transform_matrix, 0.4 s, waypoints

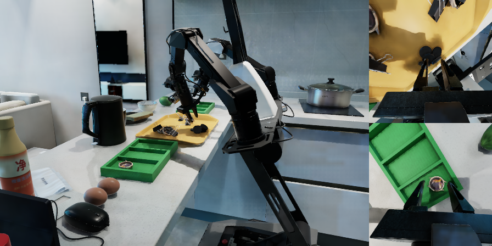R 420 -454 60, 24 51 -83, 86 -51 -7, 53. L 264 14 63, -23 -35 -91, -47 -78 42, 28. Camera -152 1132 389, 37 -89 -28, -92 -38 0
right matrix: 0.457 0.857 0.238 0.420 0.695 -0.511 0.506 -0.454 0.555 -0.066 -0.829 0.060; gripper: 0.053
left matrix: 0.854 -0.465 -0.233 0.264 -0.520 -0.777 -0.354 0.014 -0.017 0.423 -0.906 0.063; gripper: 0.028

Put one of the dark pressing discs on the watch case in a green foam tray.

right gripper: 0.052
left matrix: 0.797 -0.582 -0.163 0.258 -0.595 -0.707 -0.382 0.024 0.107 0.401 -0.910 0.063
